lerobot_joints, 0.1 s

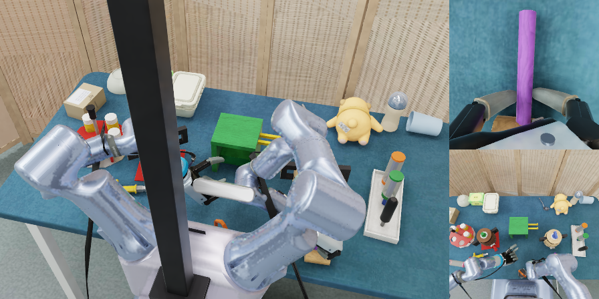R joints 96 -107 1 -81 90 85 8, 247 -258 13, 14 15 -98, 12 -98 -13, 15, tips 3 79 129, 5 120 136, -7 87 84, -25 86 81, -44 91 80. L joints -26 -109 -65 -109 -49 70 0, 348 32 115, 73 -68 -2, -10 -9 -99, 68, tips -1 51 138, 0 138 146, 11 83 87, 29 84 82, 48 90 80. Camera -438 -171 1050, 67 17 -72, 24 -97 0
{"right_j1.pos": 95.9, "right_j2.pos": -107.4, "right_j3.pos": 1.4, "right_j4.pos": -80.9, "right_j5.pos": 90.3, "right_j6.pos": 84.7, "right_j7.pos": 7.7, "right_grip.pos": 15, "right_thumb_x.pos": 2.7, "right_thumb_y.pos": 79.3, "right_thumb_z.pos": 129.5, "right_index_x.pos": 5.3, "right_index_y.pos": 119.6, "right_index_z.pos": 136.4, "right_middle_x.pos": -6.9, "right_middle_y.pos": 86.8, "right_middle_z.pos": 83.7, "right_ring_x.pos": -25.1, "right_ring_y.pos": 86.3, "right_ring_z.pos": 80.8, "right_little_x.pos": -44.3, "right_little_y.pos": 91.0, "right_little_z.pos": 80.1, "left_j1.pos": -26.3, "left_j2.pos": -109.2, "left_j3.pos": -65.3, "left_j4.pos": -109.1, "left_j5.pos": -49.3, "left_j6.pos": 70.5, "left_j7.pos": -0.5, "left_grip.pos": 69, "left_thumb_x.pos": -0.7, "left_thumb_y.pos": 51.2, "left_thumb_z.pos": 137.6, "left_index_x.pos": -0.1, "left_index_y.pos": 137.9, "left_index_z.pos": 146.1, "left_middle_x.pos": 11.1, "left_middle_y.pos": 82.6, "left_middle_z.pos": 86.9, "left_ring_x.pos": 29.0, "left_ring_y.pos": 83.6, "left_ring_z.pos": 82.3, "left_little_x.pos": 47.8, "left_little_y.pos": 89.6, "left_little_z.pos": 80.0}

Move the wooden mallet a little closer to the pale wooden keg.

{"right_j1.pos": 95.6, "right_j2.pos": -107.4, "right_j3.pos": 1.1, "right_j4.pos": -80.9, "right_j5.pos": 90.3, "right_j6.pos": 84.6, "right_j7.pos": 7.5, "right_grip.pos": 0, "right_thumb_x.pos": 2.7, "right_thumb_y.pos": 79.1, "right_thumb_z.pos": 129.6, "right_index_x.pos": 5.3, "right_index_y.pos": 119.2, "right_index_z.pos": 136.2, "right_middle_x.pos": -6.9, "right_middle_y.pos": 86.8, "right_middle_z.pos": 83.7, "right_ring_x.pos": -25.1, "right_ring_y.pos": 86.3, "right_ring_z.pos": 80.8, "right_little_x.pos": -44.3, "right_little_y.pos": 91.0, "right_little_z.pos": 80.1, "left_j1.pos": -29.2, "left_j2.pos": -109.7, "left_j3.pos": -65.2, "left_j4.pos": -107.0, "left_j5.pos": -49.0, "left_j6.pos": 70.8, "left_j7.pos": -0.9, "left_grip.pos": 77, "left_thumb_x.pos": -0.7, "left_thumb_y.pos": 51.9, "left_thumb_z.pos": 137.6, "left_index_x.pos": -0.1, "left_index_y.pos": 137.3, "left_index_z.pos": 146.1, "left_middle_x.pos": 11.1, "left_middle_y.pos": 82.6, "left_middle_z.pos": 86.9, "left_ring_x.pos": 29.0, "left_ring_y.pos": 83.6, "left_ring_z.pos": 82.3, "left_little_x.pos": 47.8, "left_little_y.pos": 89.5, "left_little_z.pos": 80.0}
